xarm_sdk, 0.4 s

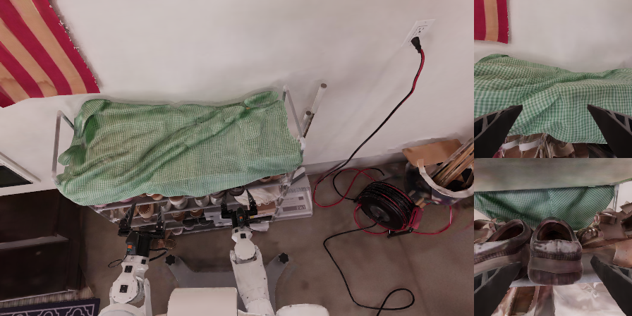R 491 -73 56, 99 10 -14, 10 -100 0, 87. L 368 231 283, 100 -9 2, -10 -99 3, 88. Camera 54 -48 1237, 46 -2 -89, -2 -100 1
right.set_servo_cartesian([491.0, -73.2, 55.5, -179.2, -81.9, 4.9])
right.set_gripper_position(846)
left.set_servo_cartesian([367.7, 230.8, 282.7, 54.6, -87.6, 119.9])
left.set_gripper_position(850)

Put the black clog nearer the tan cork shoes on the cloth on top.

right.set_servo_cartesian([537.5, -70.7, 48.7, -180.0, -82.0, 5.5])
